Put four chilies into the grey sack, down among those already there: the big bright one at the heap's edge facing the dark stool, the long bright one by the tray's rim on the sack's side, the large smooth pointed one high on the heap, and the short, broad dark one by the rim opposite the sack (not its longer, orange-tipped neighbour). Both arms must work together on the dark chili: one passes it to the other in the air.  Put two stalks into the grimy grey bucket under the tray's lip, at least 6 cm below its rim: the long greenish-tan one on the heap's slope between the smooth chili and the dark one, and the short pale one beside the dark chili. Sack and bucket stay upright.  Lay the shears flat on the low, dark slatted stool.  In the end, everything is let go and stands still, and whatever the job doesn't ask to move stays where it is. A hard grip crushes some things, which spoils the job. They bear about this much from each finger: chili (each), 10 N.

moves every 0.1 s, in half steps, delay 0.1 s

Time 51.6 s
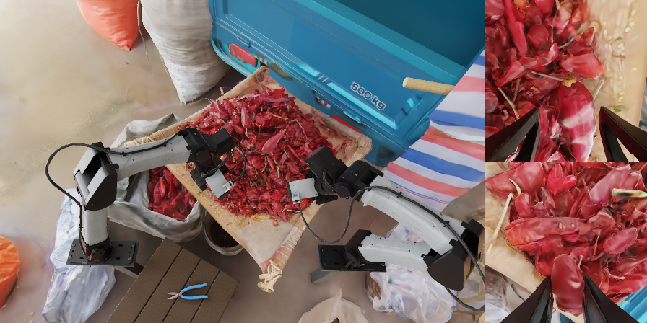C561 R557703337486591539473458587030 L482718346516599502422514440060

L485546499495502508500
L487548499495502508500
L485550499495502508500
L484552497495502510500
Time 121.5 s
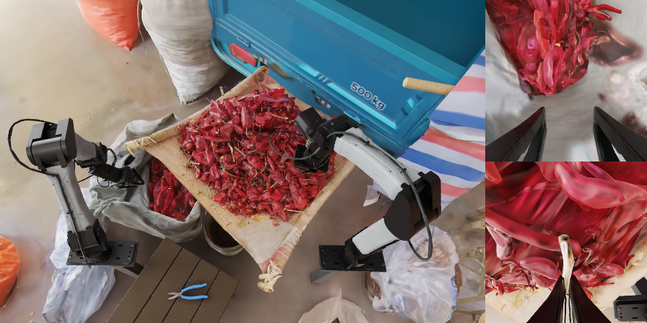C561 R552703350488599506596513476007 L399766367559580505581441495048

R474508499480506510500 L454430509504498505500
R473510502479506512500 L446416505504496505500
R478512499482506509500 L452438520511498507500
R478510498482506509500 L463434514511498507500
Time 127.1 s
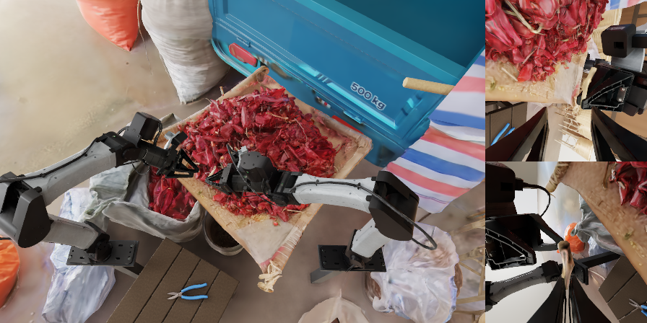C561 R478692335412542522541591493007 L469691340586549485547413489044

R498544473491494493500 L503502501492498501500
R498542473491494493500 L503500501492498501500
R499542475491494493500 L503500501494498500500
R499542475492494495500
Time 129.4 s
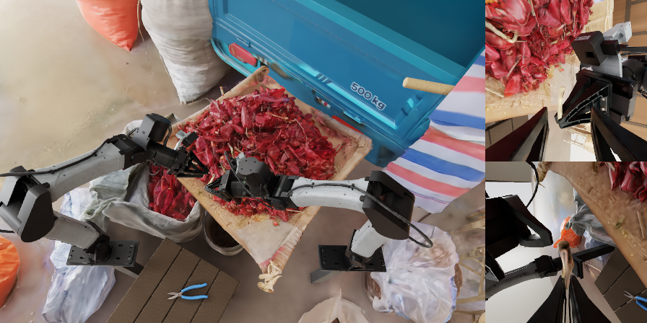C561 R478698331412545518544589490007 L478690340588545482539412472044

L505540496503500509500
L504542499501498508500
L506538498501496508500
L502538495499496509500
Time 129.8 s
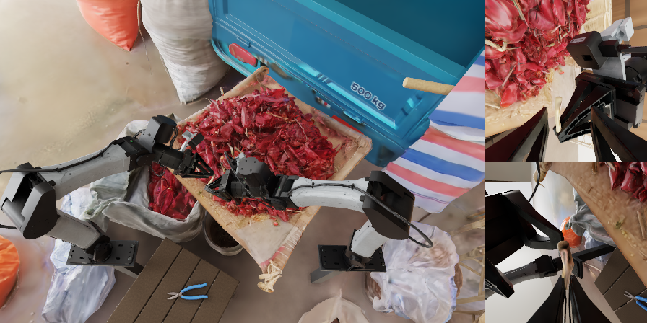C561 R478698331412545518544589490007 L481692339588545482538413468044

L502540493495496510500
L503540497495494508500
L500538496495494508500
L498536494493494511500
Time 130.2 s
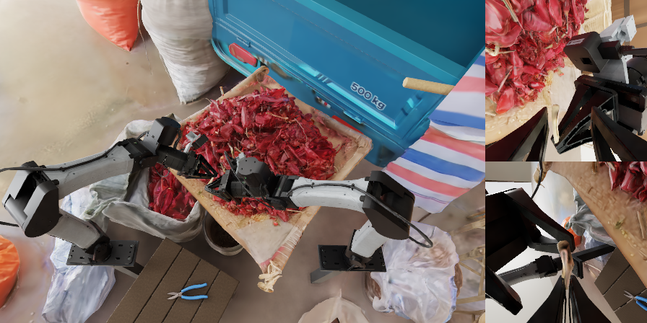C561 R478698331412545518544589490007 L483693339588545482538413467044

L499536496493494511500
L497534497495494510500
L496530500496494508500
R500496500 L493528498496496508495
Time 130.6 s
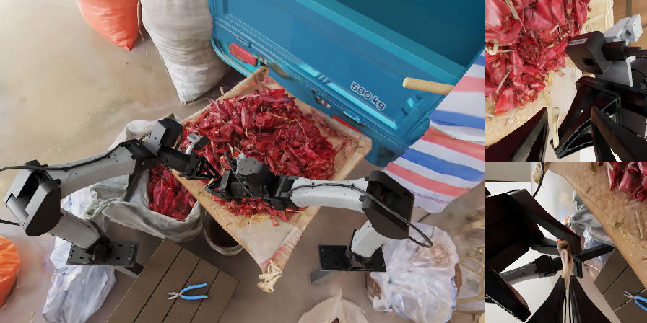C561 R478698331413545517544589490007 L484693339587546483539413468044

L492530496495496508495
L490530497495496508495
L490528497496496508495
L492526496496496508495
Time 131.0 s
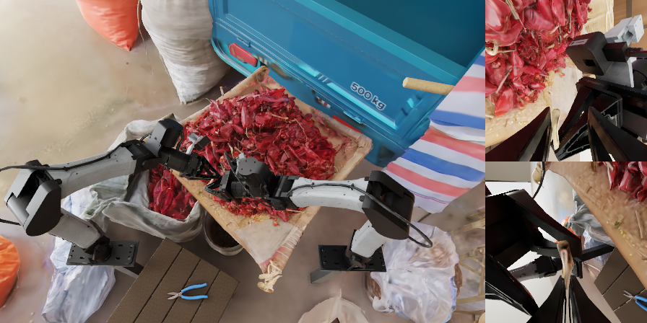C561 R478698331413545517544589490007 L484695338587546483540414469036

L493518498498498505495
L497510499499498503495
L498504501499500503495
L498502501500500500495
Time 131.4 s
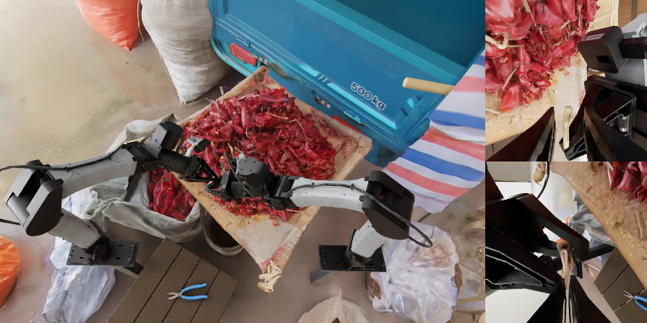C561 R478698331413545517544589490007 L483697338586548483542414471029

L500500500500500500495
L500498500500500500495
L500498500500500500495
L500498500500500500495
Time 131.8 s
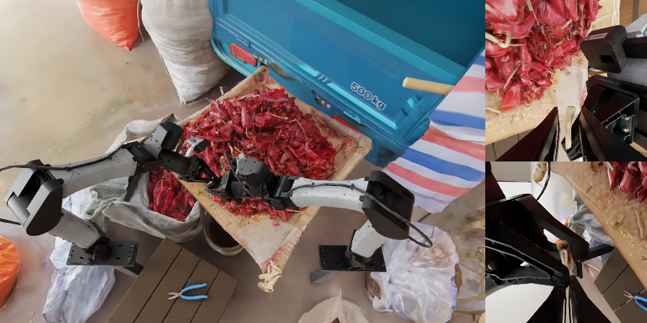C561 R478698331413545517544589490007 L483697338586549483543414471021

L500498500500500500495
L500498500502500499495
L500498500502500499495
L500498500500500500495
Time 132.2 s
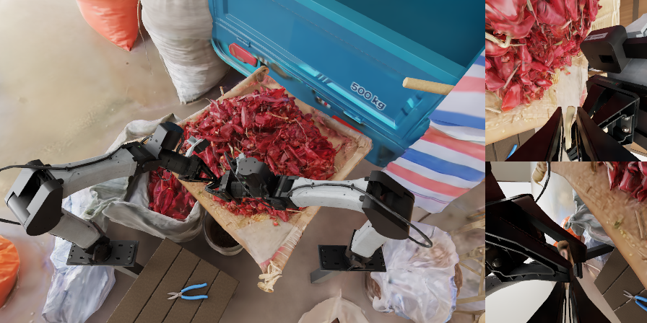C561 R478698331413545517544589490007 L483697338586549483543414471014

L500498500500500500495
L500496500502500499495
L500498500502500499495
L499498503502500499495
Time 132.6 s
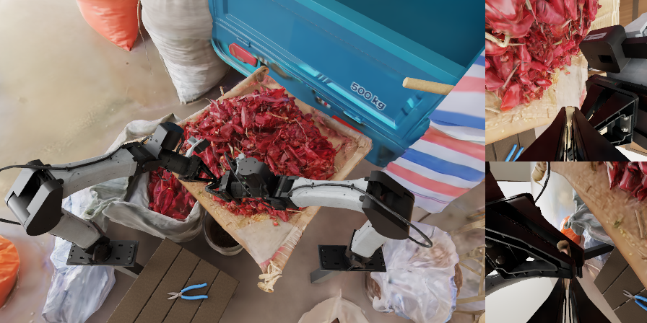C561 R478698331413545517544589490007 L483697338586549483543414471008

L501498502500500500495
L500496500499500498495
L501496502499500498508
hold
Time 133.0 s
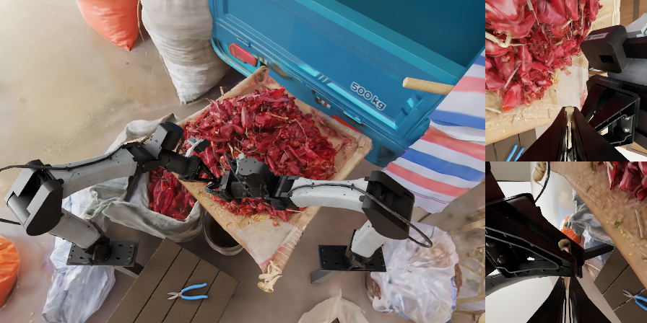C561 R478698331413545517544589490007 L483698338586549483543415471007

hold
hold
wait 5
R500498500502500499516
R500498500502500499516
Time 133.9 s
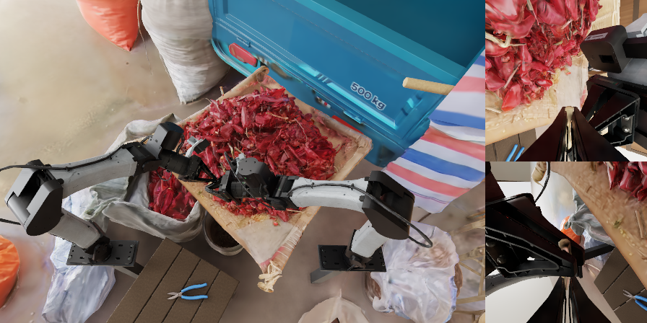C561 R478698331413545517544589490014 L483697338586548483543414471007

R500498500502500499509
hold
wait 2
R526486497 L475488503503500501500
R552472491 L452478507
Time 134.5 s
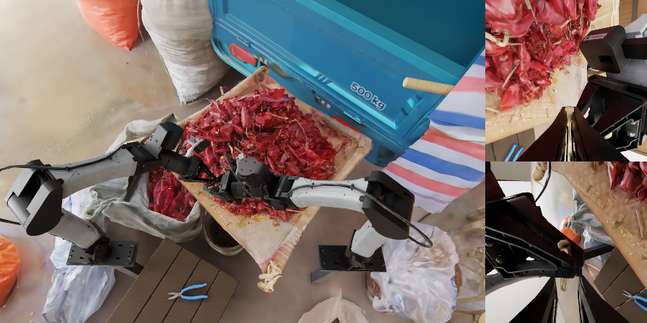C561 R478698330413546517545589491023 L483698338586549482543414472007

R573472496505500490500 L449492489517490506500
R581488504506498476500 L464504471536484506500
R573510518512496464500 L470538454541478512500
R561514531518496461500 L472568453536468523500
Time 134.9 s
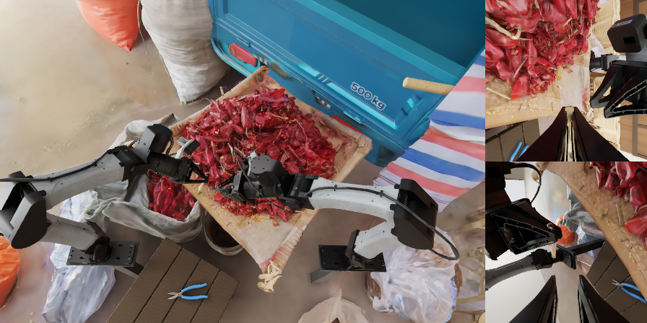C561 R492695328419557516556582492023 L476696333586550492544418463007

R546498536523494464500 L467582463533460526500
R543488540525494465500 L464578471535454525500
R542488544527494464500 L460576479536452523500
R543490548527494464500 L458574484538448522500
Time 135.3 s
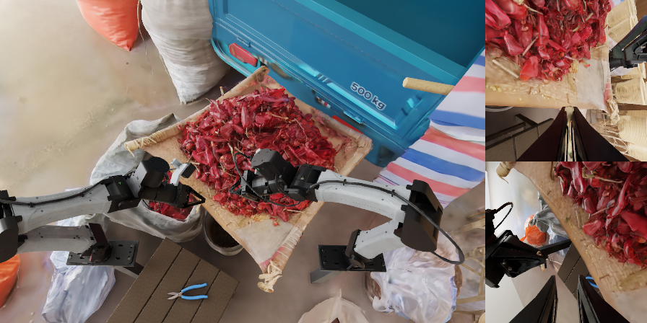C561 R500696329434573516574567502023 L474707321582557510555429455007

R543496548525496463500 L453574490540446521500
R542504549524496461500 L451570495544444520500
R540512549521498460500 L452564503547442517500
R542516549521498460500 L452560509548442514500
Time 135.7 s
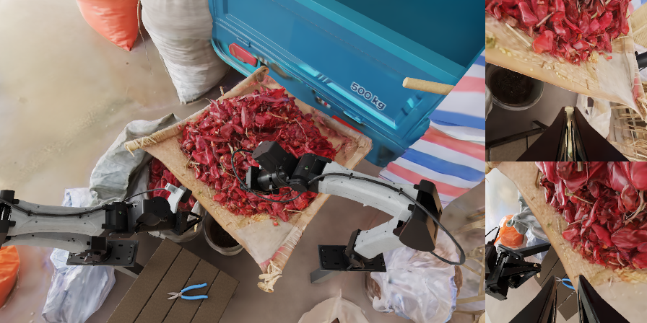C561 R507694332448583521585551512023 L472718312574559533566443451007

R542516549520498461500 L452564516548442514500
R541512547520498461500 L453560517552444513500
R539512547518498461500 L458558520553446510500
R538512545518500463500 L463552520555450505500
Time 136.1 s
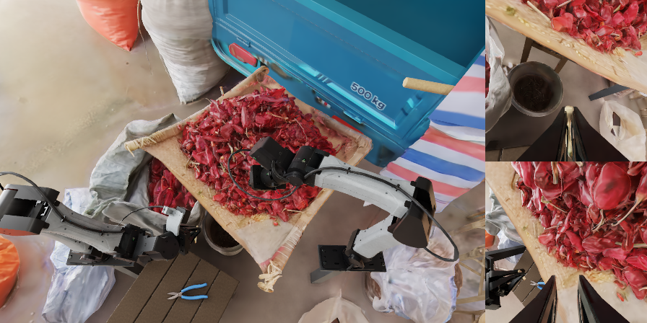C561 R514694336464590526593532519023 L468731308560556557580462454007

R538514545516500464500 L481546522556454501500
R538514544516500464500 L501540519555458494500
R527512537512502474500 L503514518543468490500
R523510534511502479500 L510516520536476493500
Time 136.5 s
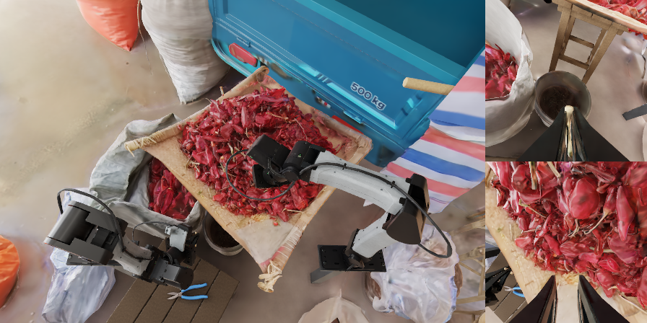C561 R519695339478593531596515524023 L468744308545545577589477461007

R523510532509504479500 L517526523532480499500
R525512531509504478500 L521548522531482510500
R525514531509504478505 L523554528525484516500
R525512531509504478505 L528552534518486519500
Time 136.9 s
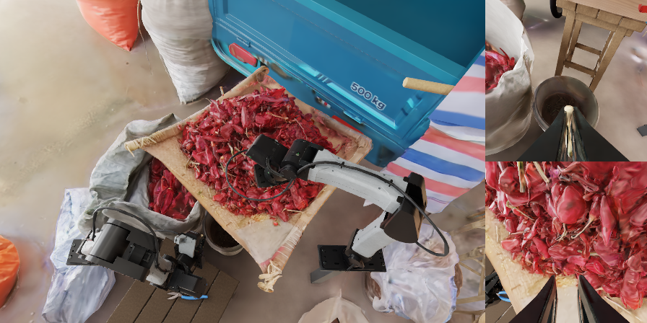C561 R522695340485593534596506525025 L473753309538538584592484465007

R525510531509504478500 L528552536513486523500
R525510531508502476500 L527554537509492529500
R527512533509502473500 L530556536500494530500
R527512533509502473500 L529554538497498533500
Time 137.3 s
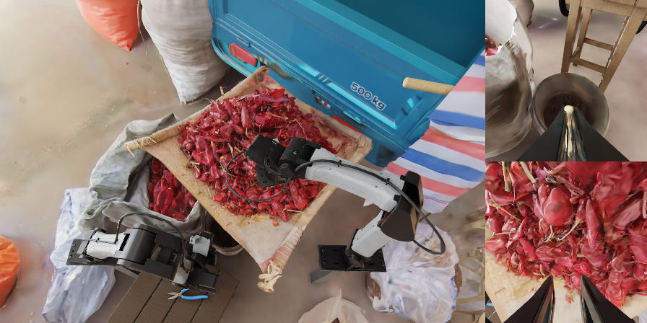C561 R525695341494593536596496527027 L480763314529541586595493471007

R529512532510504475500 L531552538495500534500
R526510531511504477500 L533552543496504536500
R525508531511504477500 L535554549495506538500
R519508529508504480500 L522540541497506533500
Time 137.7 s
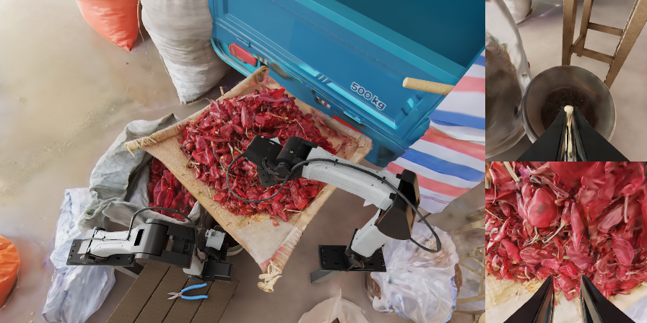C561 R529695343502592540595485528027 L488771320523550583596502472007

R516510526506504483500 L524540542500514530500
R515510524505504485500 L528542545504520528500
R517510523505504485500 L531550555507524530500
R517510523506504483500 L514562550495526527500
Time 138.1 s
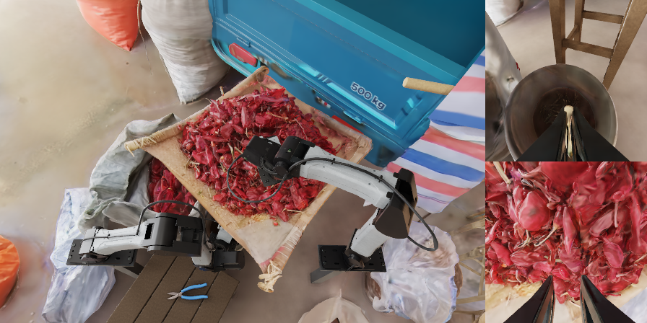C561 R530695344506591542594480529027 L495777327526554580594506466007

R520510525506504483500 L499574539485528523500
R517510523506504483500 L484580525476526522500
R517510523504504483500 L471584515472522521500
R515510522505504485500 L467582508474516521500
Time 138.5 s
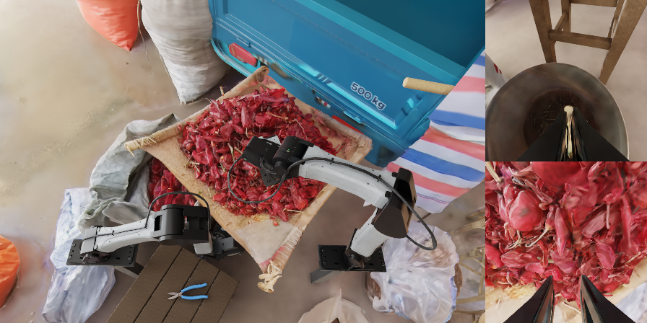C561 R532695345511589543592475529027 L497787333532563570589505455007

R513510523505504485500 L466578506475510518500
R512510521504506488500 L468570506478508515500
R509510518503506490500 L477558507481504511500
R508510516504506492500 L479548506485504510500
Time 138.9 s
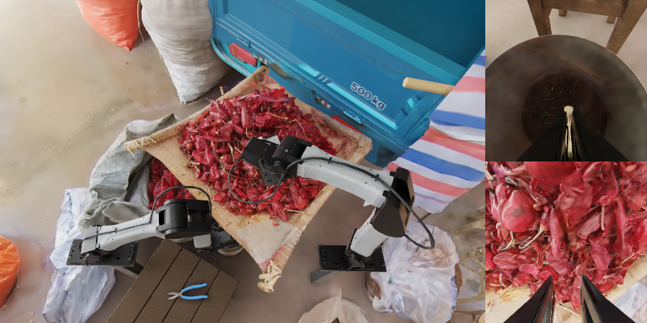C561 R532695346513589544591472530027 L494797334531574559587502451007

R506508517502506493500 L482534504491502510500
R506510517502506493500 L481532505493502511500
R506508515502506495500 L479530506495500510500
R505504509 L478530508495500510500
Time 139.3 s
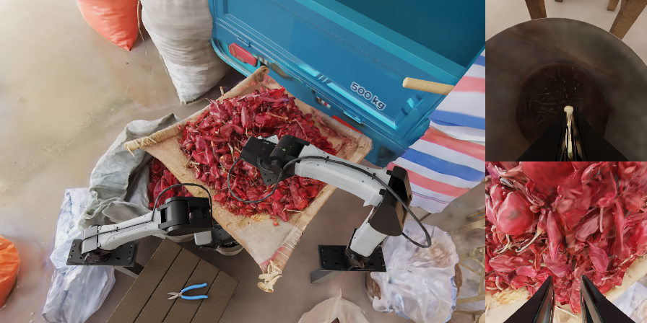C561 R533696347516588544591469528027 L494800334532578554587499450007

R504500505 L473532508495500510500
L474530510495500510500
L476530509495500510500
L478524508497500510500
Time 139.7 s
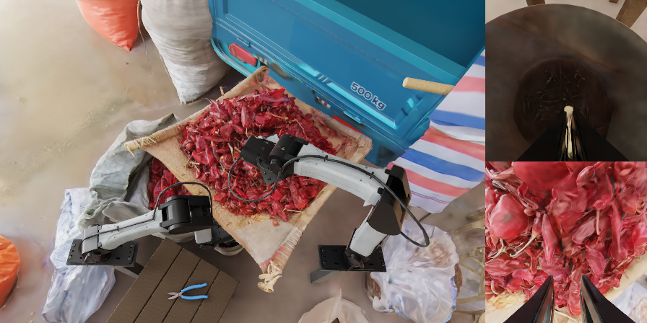C561 R534696348517588545591468528027 L493803334531580551587498451007

L479518506502500510500
L479516506503500509500
L479514506503500509514
L479514506503500509512
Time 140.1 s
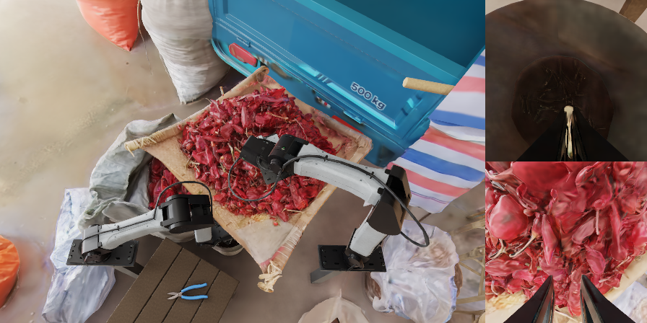C561 R534696348517588545591468527027 L493804334531581550587497451013

L481512507503500509506
L483510506503500509500
L488504507504498505500
L494500507
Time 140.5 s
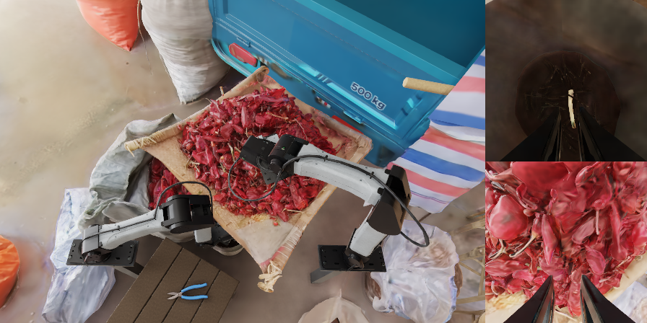C561 R534696348517588545591468527027 L491806334528582549587500450020

L496498506
L498498505
hold
hold
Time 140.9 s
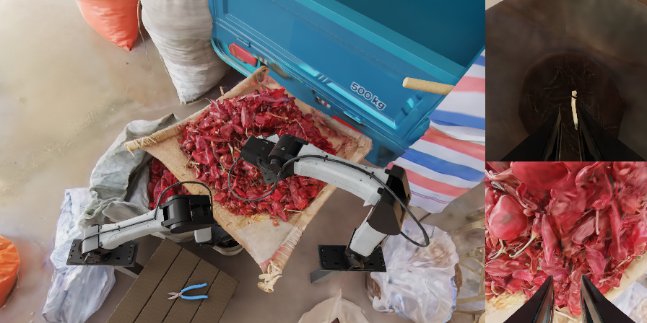C561 R534696348517588545591468527027 L490806335528582551587501451020

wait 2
R497504497496490495500
R496506495494482489500
R495508491491468482500
R493508488490458478500
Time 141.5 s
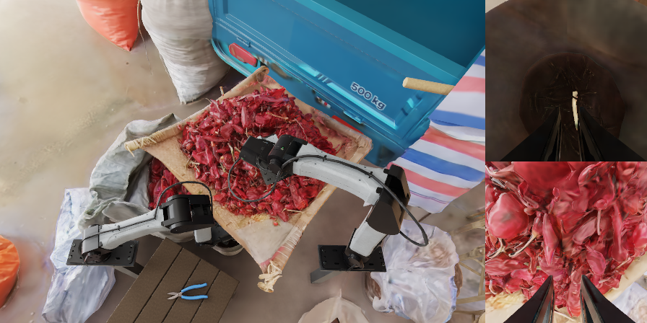C561 R534697348518588545588465532027 L490806335527582551587502451020

R491508486486452475500
R490510485486448473500
R487512483485446471500
R487510481485444471500
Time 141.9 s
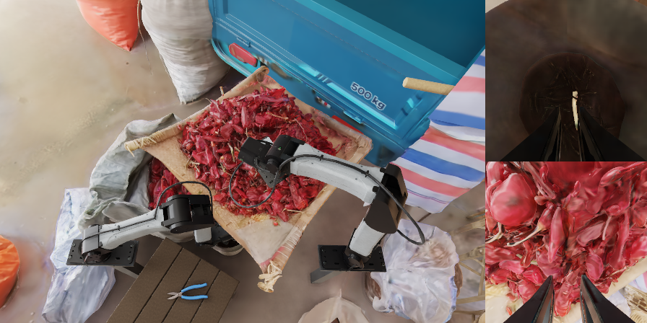C561 R534698348520588543575458550027 L490806335527582551587502451020

R483510478485442471500
R484508480485442471500
R484508480485442471500
R484508480483444472500
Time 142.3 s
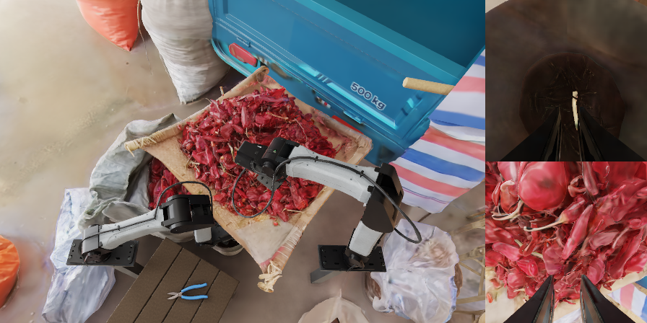C561 R533700346522588542554453570027 L490806335527582551587502451020

R484508480485444471500
R484510480486444473500
R486510480486442473500
R487508481485442471500
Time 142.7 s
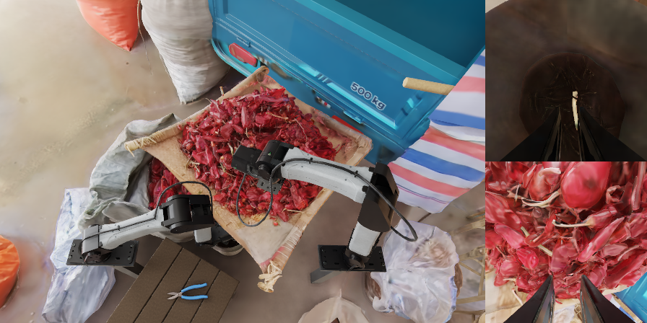C561 R531701344523588542530453583027 L490806335527582551587502451020

R489512481484442470500
R489512481484442470500
R487510481485442471500
R489508481486444469500
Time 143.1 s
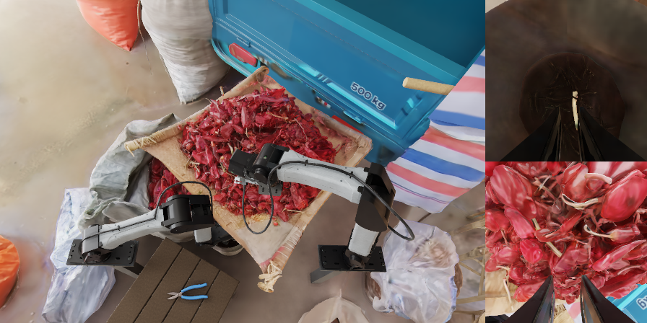C561 R530703343524588541502457590027 L490806335527582551587502451020

R489510481486444469500
R487510483487444471500
R487508483487442471500
R489508483487442471500
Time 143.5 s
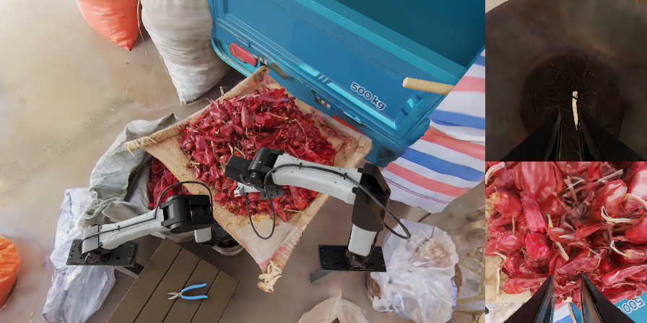C561 R529705341526587541475465590027 L490806335527582551587502451020

R489508483488448473500
R492508484488454474500
R493506488491466482500
R494504489493476488500
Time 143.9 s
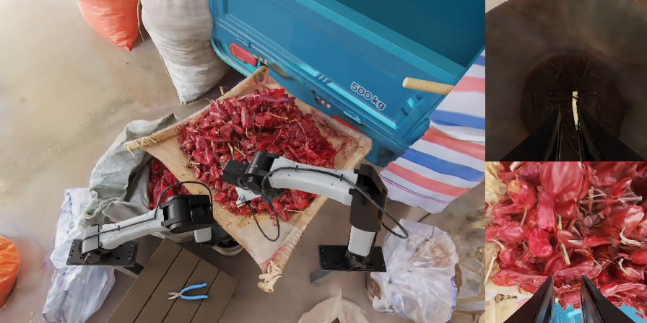C561 R528706340527587542454473585027 L490806335527582551587502451020

R497502491497484493500
R497502491498488494500
R497502491499490496500
R497502491499492496500
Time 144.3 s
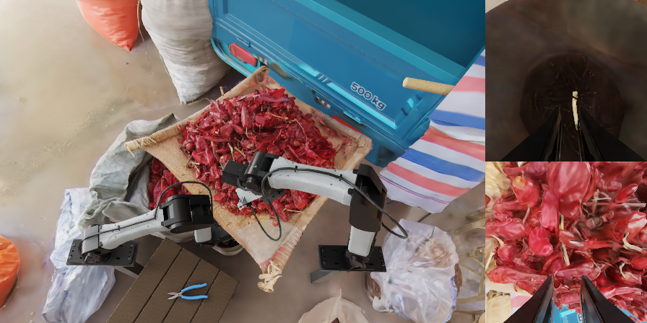C561 R528706339527586542450475583027 L490806335527582551587502451020

R497502491499494496500
R500502494
hold
hold
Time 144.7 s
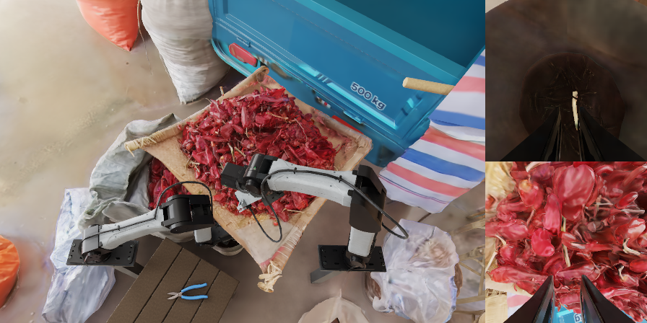C561 R527706338527586543448476582027 L490806335527582551587502451020

hold
R505506502501494491495
R507512506502488482495
R507512506504488482500
R507512508505486479500
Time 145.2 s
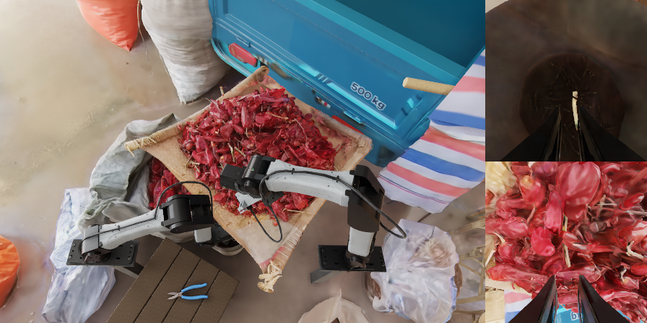C561 R528707339531584544443479580023 L490806335527582551587502451020

R510510509504484477500
R512510508505486479500
R512512508504486477500
R514514508505484474500
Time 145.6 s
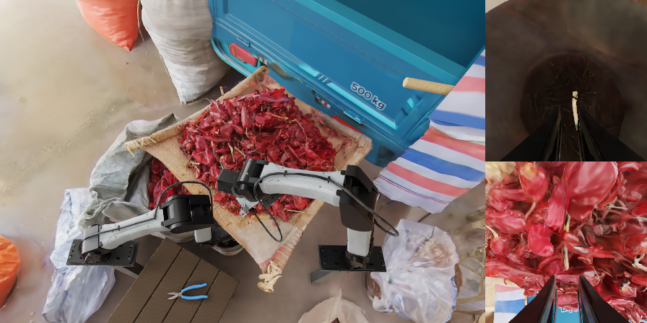C561 R528708340535580548436483575023 L490806335527582551587502451020

R514514508504486477500
R514514508503490484500
R514514510503494490500
R512514508502496495500
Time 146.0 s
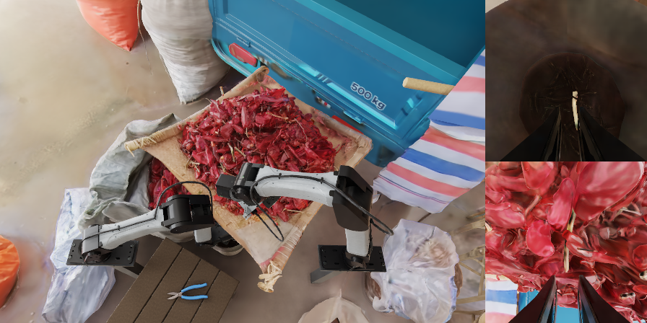C561 R530711341539576552430488570023 L490806335527582551587502451020

R512514510
R513514512
R513512512
R513510512
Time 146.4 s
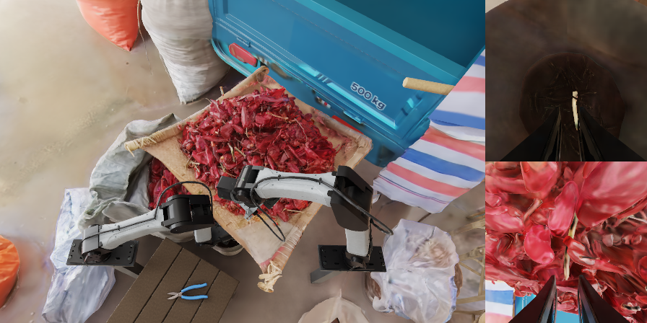C561 R530713341539575553428488569023 L490806335527582551587502451020

R516512513
R518510515
R518508515
R516506515
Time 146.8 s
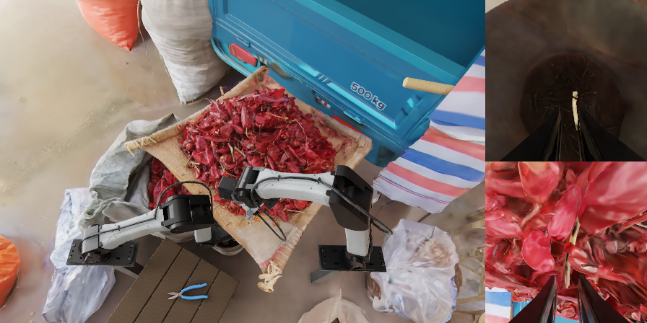C561 R530715342539575553428489568023 L490806335527582551587502451020

R516506515
R516506515
R516506513
R516506513
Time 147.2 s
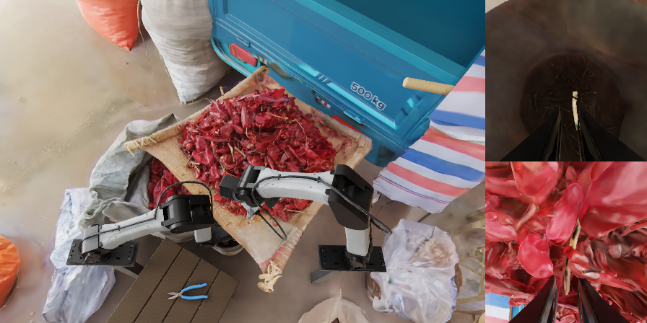C561 R531716343539575553428489568023 L490806335527582551587501451020

R517504511
R516502509
R515500507
R513498506
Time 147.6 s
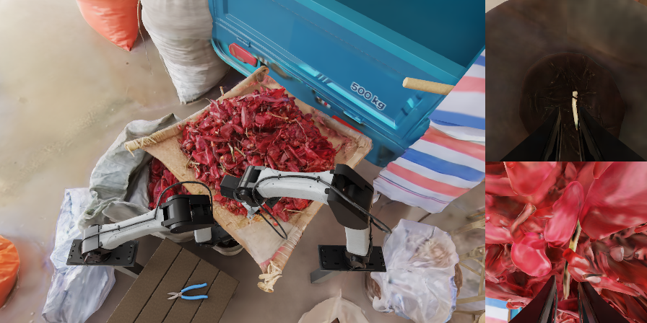C561 R532717344539575554427489568023 L490806335527582551587501451020

R511498507
R511498507
R508498505
R505496502
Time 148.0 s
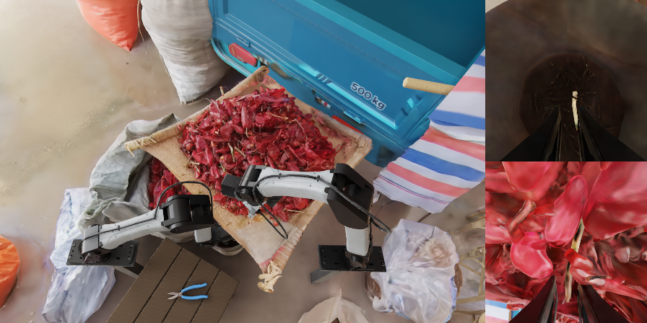C561 R533718345540575553428490569023 L490806335527582551587501451020

R500494500
R500492500
R500496500
hold
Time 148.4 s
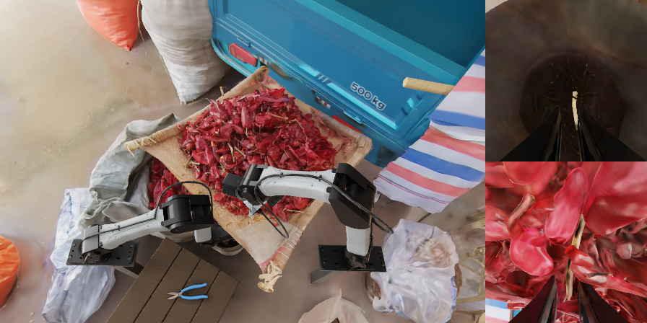C561 R533717345539575553429488569023 L490806335527582551587501451020

hold
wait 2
R500502500497500499495
R498502501497500499495
R497496497498500501494
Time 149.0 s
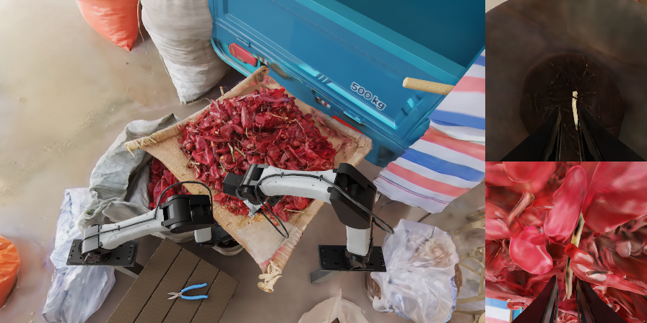C561 R533717345539575553429489569018 L490806335527582551587501451020

R495490493500500500494
R493488494500500500494
R491484493501500502495
R486480492501500504495
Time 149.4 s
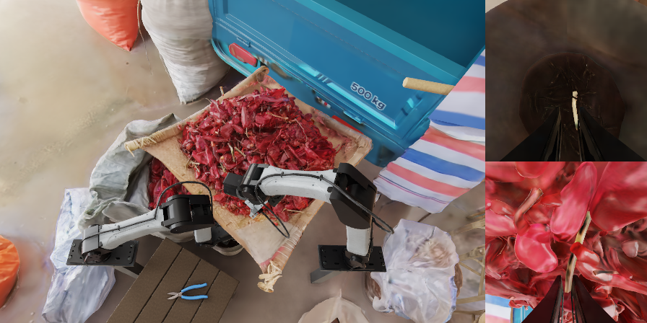C561 R535716344541575552429491569009 L490806335527582551587501451020

R484476491502500506495
R486474490502502506495
R486474490502502506500
R482472492505500509500
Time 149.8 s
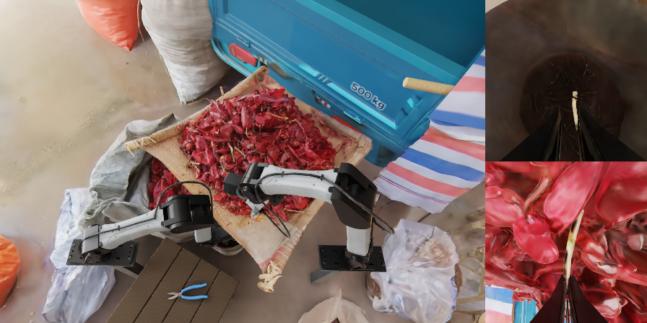C561 R535714344543575551429493570005 L490806335527582551587501451020

R480472492505500509500
R482468492505500507507
R482470492505500507500
R483470494505500509500
